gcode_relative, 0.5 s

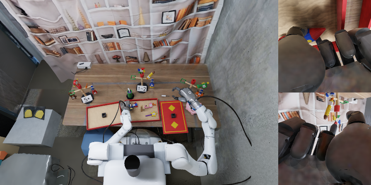R 462 -279 327, 39 65 -65, -86 1 -51, 31, tips -38 -144 234, -36 -183 233, -9 -140 134, 11 -142 126, 27 -153 114. L 484 76 19, 9 -21 -97, 84 54 -4, 24, tips -39 152 226, -39 185 227, -13 148 138, 9 151 137, 24 157 120. Camera -110 -33 1416, 47 2 -88, 0 -100 -2

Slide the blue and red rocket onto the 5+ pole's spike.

T1 G91 G1 X0.0 Y0.0 Z0.0 A0.0 B0.0 C0.0 S32.8
T2 G91 G1 X-1.1 Y0.3 Z47.7 A0.1 B0.1 C0.0 S0.0
